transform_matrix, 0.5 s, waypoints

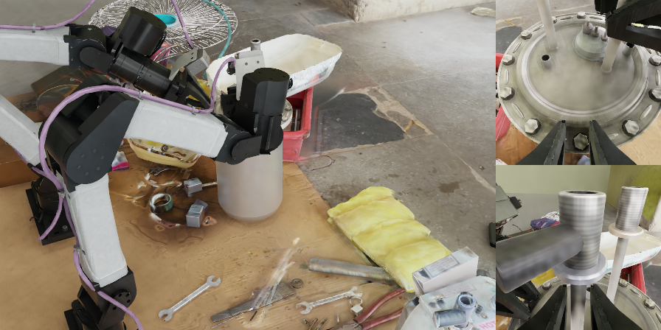R 353 35 299, 23 97 -7, 97 -22 6, 17. L 303 87 248, 77 -34 -54, -40 -91 1, 17. Camera -86 -905 859, 35 74 -58, 90 -44 0
right matrix: -0.039 0.973 0.226 0.353 0.076 -0.223 0.972 0.035 0.996 0.055 -0.066 0.299; gripper: 0.017
left matrix: 0.498 -0.404 0.767 0.303 -0.214 -0.915 -0.343 0.087 0.840 0.006 -0.542 0.248; gripper: 0.017

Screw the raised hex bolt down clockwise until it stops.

right matrix: 0.053 0.974 0.222 0.353 0.103 -0.226 0.969 0.032 0.993 -0.028 -0.112 0.295; gripper: 0.040
left matrix: 0.407 -0.459 0.790 0.265 -0.196 -0.888 -0.415 0.099 0.892 0.014 -0.451 0.279; gripper: 0.054
